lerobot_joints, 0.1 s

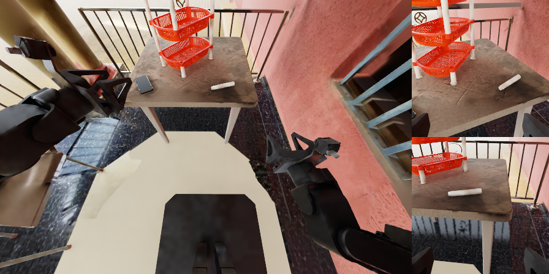R joints 8 46 58 -140 -7 -62 17, 395 -197 196, 99 11 -13, 11 -99 -1, 74. L joints 15 -76 -34 137 68 30 -3, 497 251 318, 91 -40 -11, -41 -91 0, 74. Torso joints 114. Base. Camera 216 24 511, 50 1 -87, 0 -100 -1
{"right_j1.pos": 8.0, "right_j2.pos": 46.3, "right_j3.pos": 57.6, "right_j4.pos": -139.6, "right_j5.pos": -7.3, "right_j6.pos": -62.3, "right_j7.pos": 16.9, "right_grip.pos": 74, "left_j1.pos": 15.0, "left_j2.pos": -75.7, "left_j3.pos": -34.3, "left_j4.pos": 136.9, "left_j5.pos": 68.3, "left_j6.pos": 29.5, "left_j7.pos": -3.4, "left_grip.pos": 74, "t1.pos": 113.5, "forward.pos": 0.0, "left.pos": 0.0, "turn_left.pos": 0.0}

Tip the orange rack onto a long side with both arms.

{"right_j1.pos": 8.0, "right_j2.pos": 46.4, "right_j3.pos": 57.6, "right_j4.pos": -139.2, "right_j5.pos": -7.5, "right_j6.pos": -62.3, "right_j7.pos": 16.8, "right_grip.pos": 75, "left_j1.pos": 15.0, "left_j2.pos": -75.7, "left_j3.pos": -34.3, "left_j4.pos": 136.9, "left_j5.pos": 68.3, "left_j6.pos": 29.5, "left_j7.pos": -3.4, "left_grip.pos": 75, "t1.pos": 113.5, "forward.pos": 10.0, "left.pos": -0.2, "turn_left.pos": 0.3}
